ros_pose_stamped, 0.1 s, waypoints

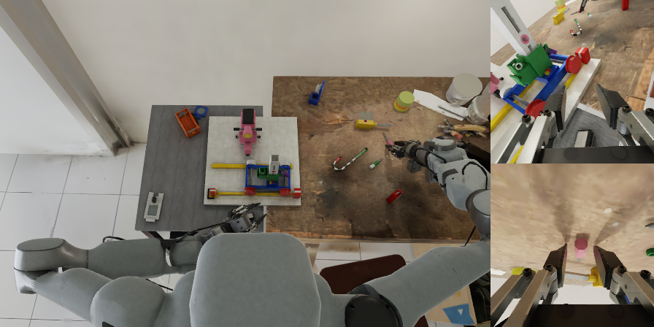R 608 -515 13, 60 21 -78, -35 94 -1, 35. L 333 -30 88, 57 -68 -46, -82 -52 -24, 36. Camera -7 4 1229, 40 2 -91, 1 -100 -1
right_pose: {position: {x: 0.6084, y: -0.5150, z: 0.0133}, orientation: {x: -0.168, y: 0.927, z: 0.052, w: 0.331}}
right_gripper: {position: 0.0351}
left_pose: {position: {x: 0.3334, y: -0.0301, z: 0.0881}, orientation: {x: 0.717, y: -0.464, z: 0.496, w: 0.156}}
left_gripper: {position: 0.0358}

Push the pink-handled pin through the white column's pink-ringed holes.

right_pose: {position: {x: 0.6085, y: -0.5143, z: 0.0137}, orientation: {x: -0.169, y: 0.925, z: 0.054, w: 0.337}}
right_gripper: {position: 0.0315}
left_pose: {position: {x: 0.3332, y: -0.0305, z: 0.0882}, orientation: {x: 0.717, y: -0.464, z: 0.496, w: 0.156}}
left_gripper: {position: 0.0365}
